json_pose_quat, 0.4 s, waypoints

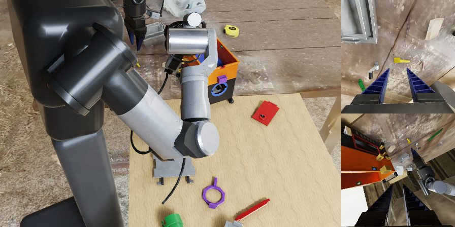R 360 119 264, 28 77 -57, -74 55 39, 28. L 302 387 79, -1 0 -100, 9 -100 0, 51. Camera -108 -718 895, 32 61 -73, 89 -46 0
{"right": {"position": [0.360, 0.119, 0.264], "rotation": [0.305, -0.315, 0.827, 0.352], "gripper": 0.028}, "left": {"position": [0.302, 0.387, 0.079], "rotation": [0.002, -0.999, -0.047, 0.006], "gripper": 0.051}}

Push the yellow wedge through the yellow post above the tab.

{"right": {"rotation": [0.304, -0.315, 0.827, 0.352], "gripper": 0.029}, "left": {"position": [0.303, 0.391, 0.014], "rotation": [0.003, -0.999, -0.052, 0.002], "gripper": 0.050}}
